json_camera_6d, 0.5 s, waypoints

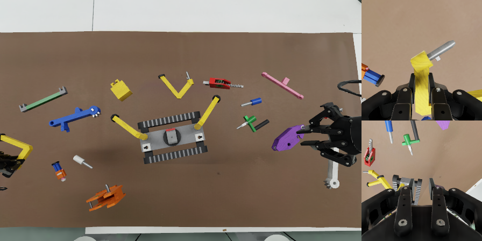R 320 44 477, -36 13 92, 32 95 -1, 29. L -580 141 657, 1 12 99, -84 -54 8, 20. Camera 748, 0 -11 -99
{"right": {"position": [0.320, 0.044, 0.477], "rotation": [0.876, -0.291, 0.385, 0.319, 0.948, -0.008], "gripper": 0.029}, "left": {"position": [-0.580, 0.141, 0.657], "rotation": [-0.544, 0.833, -0.099, -0.839, -0.539, 0.075], "gripper": 0.020}}

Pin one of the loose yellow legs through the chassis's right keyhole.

{"right": {"position": [0.184, 0.015, 0.404], "rotation": [0.446, -0.726, 0.524, 0.674, 0.657, 0.337], "gripper": 0.029}, "left": {"position": [-0.386, 0.120, 0.586], "rotation": [-0.732, 0.671, 0.123, -0.648, -0.740, 0.183], "gripper": 0.000}}
